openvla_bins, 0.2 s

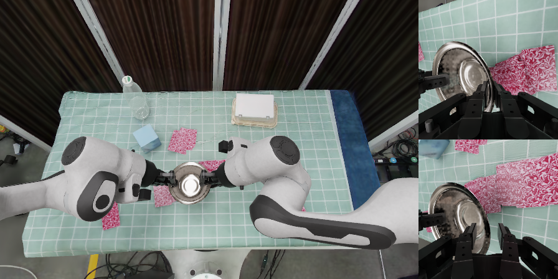R -1 136 790, -49 35 80, 87 21 45, 32. L -118 135 792, 52 34 78, -85 20 48, 8. Camera 892, 0 -39 -92

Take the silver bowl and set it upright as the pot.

128 128 128 127 128 128 0 128 128 128 128 128 128 0
